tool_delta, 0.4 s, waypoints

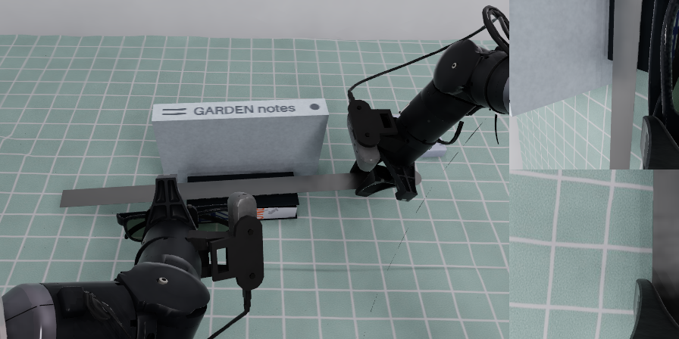R 174 497 387, -37 93 3, -8 -7 99, 29. L -82 436 270, -8 64 76, 5 77 -64, 19. Camera 552, 2 78 63, 100 -2 0

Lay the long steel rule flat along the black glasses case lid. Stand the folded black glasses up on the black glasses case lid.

R496498519506500502486 L499500499501501500495
